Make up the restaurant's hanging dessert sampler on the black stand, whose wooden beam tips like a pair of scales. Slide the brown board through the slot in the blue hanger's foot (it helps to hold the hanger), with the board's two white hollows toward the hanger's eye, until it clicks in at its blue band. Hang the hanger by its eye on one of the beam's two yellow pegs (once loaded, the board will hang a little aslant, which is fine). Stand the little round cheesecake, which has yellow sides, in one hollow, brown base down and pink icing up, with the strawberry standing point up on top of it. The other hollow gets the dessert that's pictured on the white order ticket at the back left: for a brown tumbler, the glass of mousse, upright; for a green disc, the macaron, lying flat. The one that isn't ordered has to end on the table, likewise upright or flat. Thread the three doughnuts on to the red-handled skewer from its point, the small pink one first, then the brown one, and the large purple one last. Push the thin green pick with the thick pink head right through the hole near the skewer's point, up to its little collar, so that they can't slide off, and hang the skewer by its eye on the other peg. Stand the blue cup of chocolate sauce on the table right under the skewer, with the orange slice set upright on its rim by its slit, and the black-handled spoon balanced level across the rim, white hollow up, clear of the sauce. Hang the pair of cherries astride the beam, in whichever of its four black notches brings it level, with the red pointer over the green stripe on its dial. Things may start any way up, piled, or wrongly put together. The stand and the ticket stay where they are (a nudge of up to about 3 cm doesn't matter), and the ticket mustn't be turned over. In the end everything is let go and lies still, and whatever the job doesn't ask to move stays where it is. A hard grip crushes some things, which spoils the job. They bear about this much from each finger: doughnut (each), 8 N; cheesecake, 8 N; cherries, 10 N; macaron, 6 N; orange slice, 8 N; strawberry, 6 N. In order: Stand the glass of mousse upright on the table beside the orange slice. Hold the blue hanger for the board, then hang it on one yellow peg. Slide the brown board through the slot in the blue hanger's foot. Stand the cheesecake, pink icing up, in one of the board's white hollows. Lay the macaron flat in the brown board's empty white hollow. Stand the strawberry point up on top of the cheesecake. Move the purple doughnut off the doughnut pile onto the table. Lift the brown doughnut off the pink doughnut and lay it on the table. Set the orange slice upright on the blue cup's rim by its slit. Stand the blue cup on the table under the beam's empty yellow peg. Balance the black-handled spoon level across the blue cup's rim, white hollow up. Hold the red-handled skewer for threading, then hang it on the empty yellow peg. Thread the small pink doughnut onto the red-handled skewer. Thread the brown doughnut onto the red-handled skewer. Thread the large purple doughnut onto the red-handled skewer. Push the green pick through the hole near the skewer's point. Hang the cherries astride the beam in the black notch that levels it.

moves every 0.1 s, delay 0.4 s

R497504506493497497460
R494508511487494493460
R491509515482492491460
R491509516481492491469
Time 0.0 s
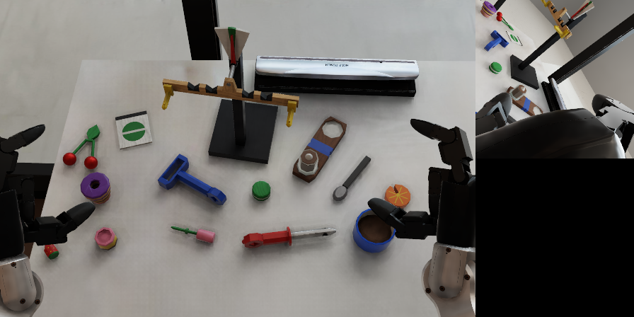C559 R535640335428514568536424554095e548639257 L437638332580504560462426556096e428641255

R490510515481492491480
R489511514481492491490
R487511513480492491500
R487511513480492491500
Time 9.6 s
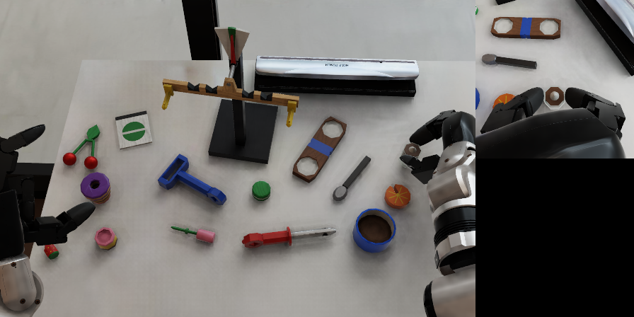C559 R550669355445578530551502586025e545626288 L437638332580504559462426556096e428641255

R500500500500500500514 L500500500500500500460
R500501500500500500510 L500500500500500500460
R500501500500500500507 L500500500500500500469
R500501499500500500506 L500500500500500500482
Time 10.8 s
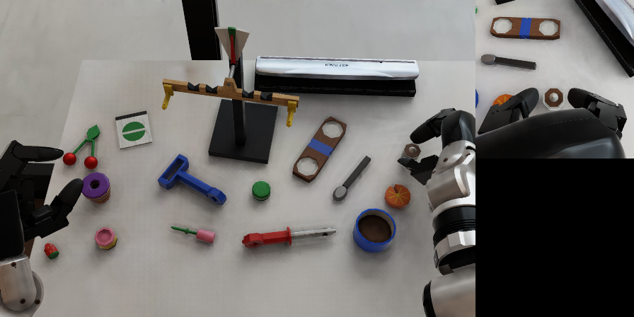C559 R550669355446578531551501586036e545626288 L437638332580504559462426556031e428641255

R483481510 L515509503496500515500
R485477499501494500500 L521512504494499520500
R492479486502488500500 L521513505494499522500
R499478476504482499500 L520512505494499522500
R498475474505479500500 L521513505494499522500
R499473472506477500500 L522512505494499522500
R499472472507477501500 L522512505494499522500
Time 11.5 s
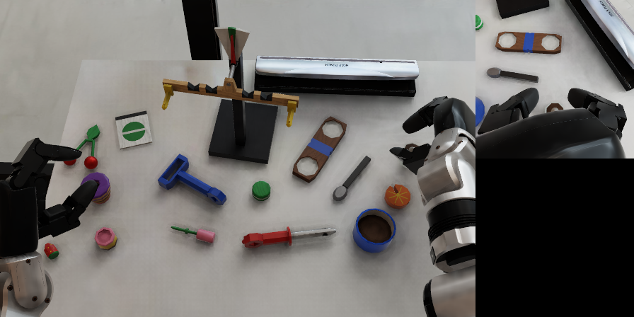C559 R547663354445579528546501589036e547626286 L443641333578522559476424560031e428641255

R500472472507477501500 L521512505494500522500
R500472473507477501500 L521512505495500522500
R499474476507477500500 L520512505495499522500
R499477478507478500500 L520511505495499522500
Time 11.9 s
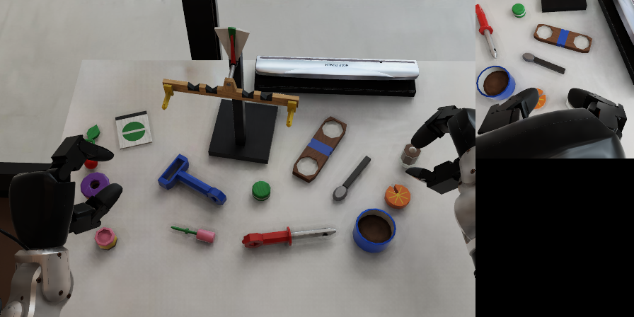C559 R548656343440579516522497597036e557625275 L450646335569546557496425566031e429641256

R498482482505479497500 L518510505494499522500
R497485484503480493500 L516510504494499522500
R496490488501481490500 L515509504495499522500
R495495490500482489500 L514509504495500522500
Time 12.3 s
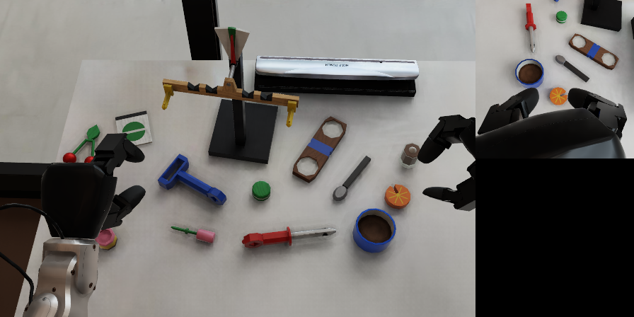C559 R548650335438578505498492600036e562621268 L457649336557563553512430570031e430642258

R494498492499481489500 L513508505495500522500
R495499492499481488500 L513509505495499523500
R495499493499482488500 L512509505495499523500
R495500492499482488500 L512509504495499522500
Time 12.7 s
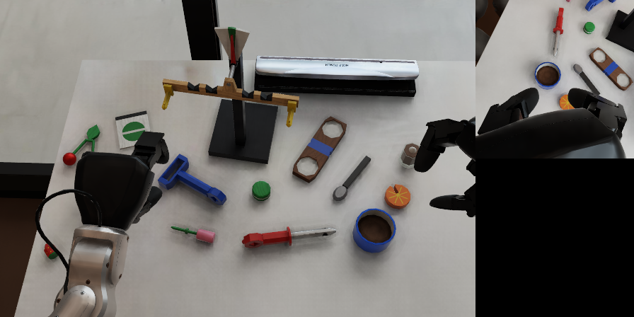C559 R546646330445583492472491596036e564618266 L463653338538579548530441575031e433642263

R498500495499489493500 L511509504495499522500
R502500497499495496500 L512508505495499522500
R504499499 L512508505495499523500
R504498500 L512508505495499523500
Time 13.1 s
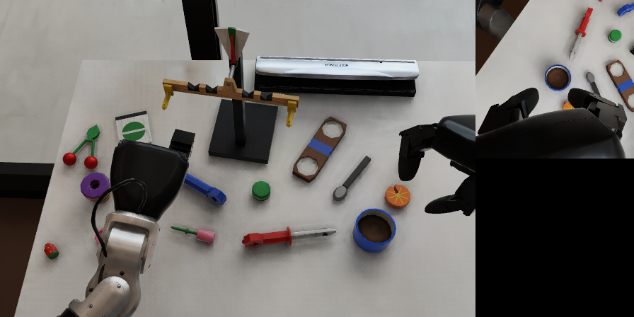C559 R542645327460589479449497586036e565616269 L467656340516590542544456578031e435642269

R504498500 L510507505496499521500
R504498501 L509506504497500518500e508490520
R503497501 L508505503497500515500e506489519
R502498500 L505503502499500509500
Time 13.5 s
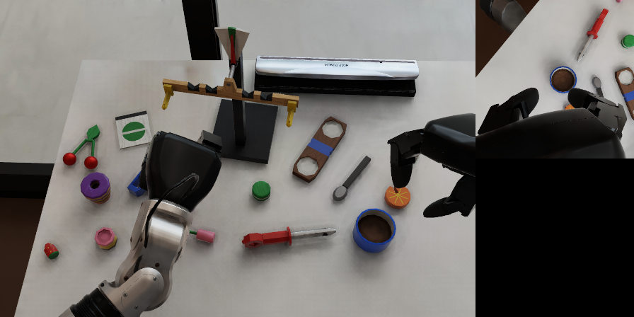C559 R542646326466591475442501581036e564615270 L472659341492593535552474581031e439641276

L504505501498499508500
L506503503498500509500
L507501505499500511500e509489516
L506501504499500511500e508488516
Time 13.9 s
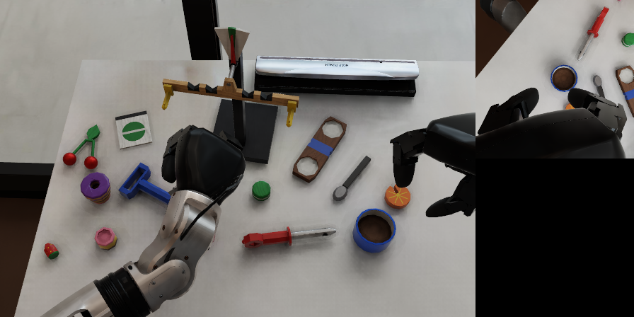C559 R542646326467591475442501582036e564615270 L475661343472591531556489582031e443638282

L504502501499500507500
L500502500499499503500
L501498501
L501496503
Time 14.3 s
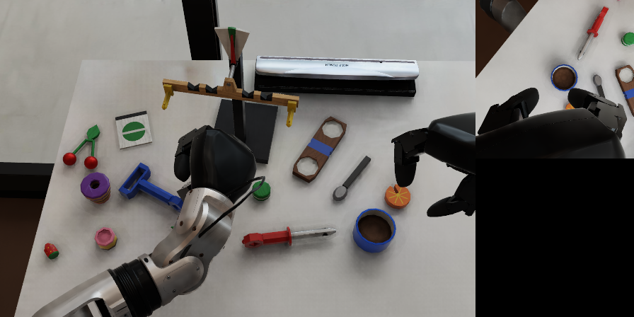C559 R543645326467591476443501582036e565615270 L477663344463588528557498582031e445637285

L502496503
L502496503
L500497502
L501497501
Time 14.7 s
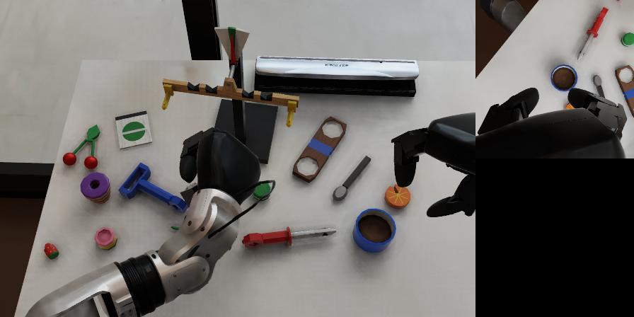C559 R542645326466591476443501582036e565615270 L477664343459587526557502582031e446635287

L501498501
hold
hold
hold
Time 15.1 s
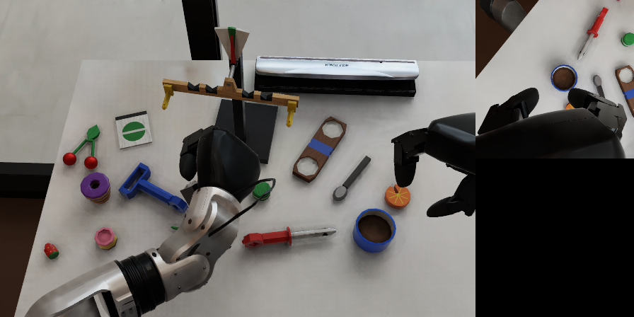C559 R542645326466591476443501582036e565615270 L477663344459587527557502582031e446635287

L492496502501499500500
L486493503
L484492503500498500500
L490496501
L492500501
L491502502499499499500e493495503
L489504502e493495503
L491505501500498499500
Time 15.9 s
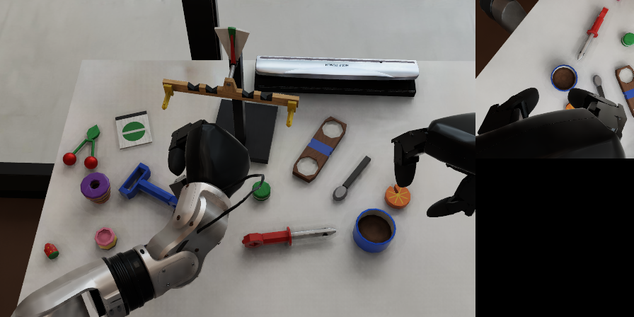C559 R542645326466591476443501582036e565615270 L473661345458586528556501583031e443633288

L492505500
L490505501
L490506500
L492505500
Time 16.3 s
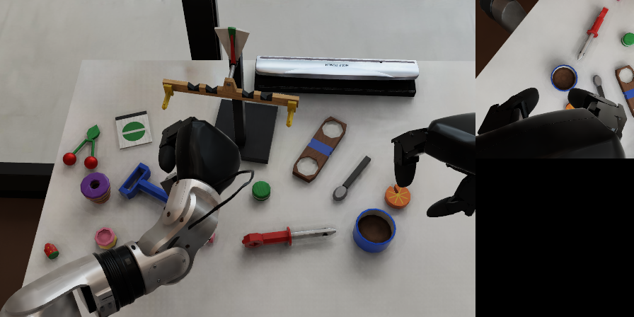C559 R542645326466591476443501582036e565615270 L470661346458586528555500583031e441632288

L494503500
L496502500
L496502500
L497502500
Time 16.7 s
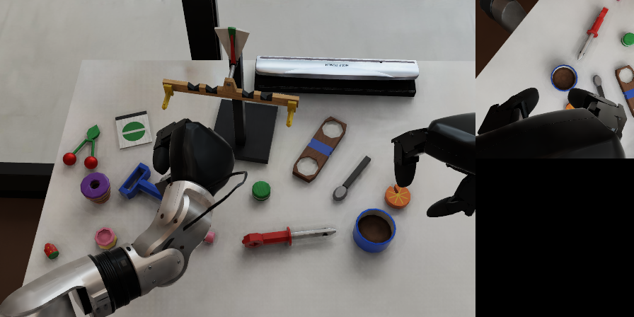C559 R542645326466591476443501582036e565615270 L468662346458586528555500584031e440632288

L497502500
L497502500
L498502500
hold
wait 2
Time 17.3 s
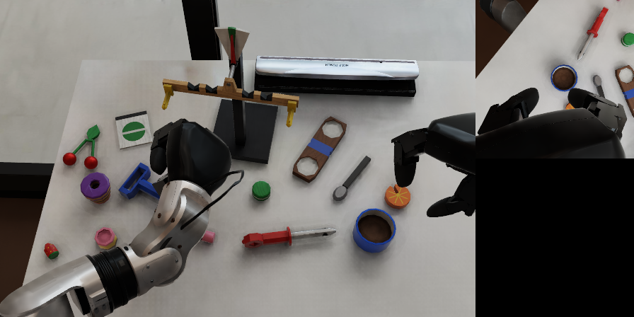C559 R542645326466591476443501582036e565615270 L467662346458586527554500584031e440632288

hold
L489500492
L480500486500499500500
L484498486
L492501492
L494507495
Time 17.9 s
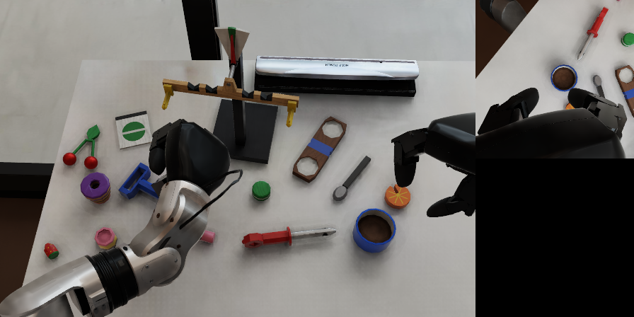C559 R542645326466591476443501582036e565615270 L466663346458587527554501584031e439632287

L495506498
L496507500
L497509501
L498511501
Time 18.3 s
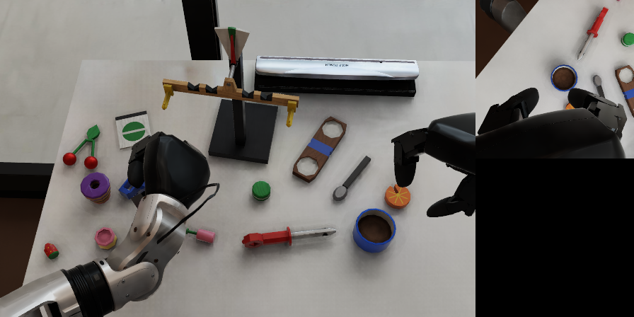C559 R542645326466591476443501582036e565615270 L460664341457587525553501585031e433633284

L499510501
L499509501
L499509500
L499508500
